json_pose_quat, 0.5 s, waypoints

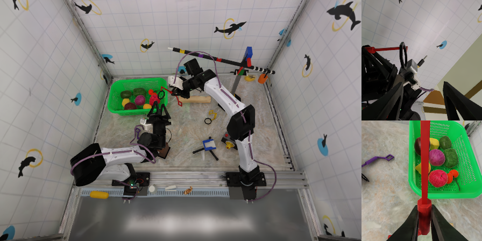R 399 72 235, 13 74 -66, 98 1 20, 12. L 270 126 312, 97 3 26, -24 51 82, 45. Camera -177 1 945, 50 4 -87, 1 -100 -4
{"right": {"position": [0.399, 0.072, 0.235], "rotation": [0.222, -0.611, -0.675, -0.350], "gripper": 0.012}, "left": {"position": [0.270, 0.126, 0.312], "rotation": [0.687, 0.291, 0.534, 0.398], "gripper": 0.045}}

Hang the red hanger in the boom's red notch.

{"right": {"position": [0.397, 0.077, 0.272], "rotation": [0.223, -0.587, -0.673, -0.392], "gripper": 0.000}, "left": {"position": [0.271, 0.123, 0.311], "rotation": [0.685, 0.298, 0.530, 0.401]}}
